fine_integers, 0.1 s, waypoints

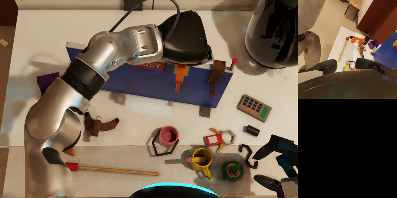R 200 -171 187, -6 95 -32, 88 20 44, 29, tips -30 65 127, -27 101 122, -56 44 54. L 378 -14 244, 26 0 -96, 12 -99 3, 13, tips 6 77 128, 2 96 132, 43 41 59. Camera 16 30 871, 40 2 -92, 10 -100 2
19958,-17054,18737,-10516,-18632,-12882,2895,-3018,6464,12671,-2718,10125,12226,-5605,4433,5385,37839,-1392,24395,30911,1941,4125,1347,596,7685,12827,196,9581,13194,4300,4095,5869

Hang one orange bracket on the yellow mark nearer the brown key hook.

19932,-17029,18702,-10520,-18575,-12883,2806,-3014,6508,12664,-2698,10062,12212,-5605,4433,5384,38043,-1545,24574,30802,2112,4178,25,596,7683,12827,198,9588,13197,4300,4095,5865
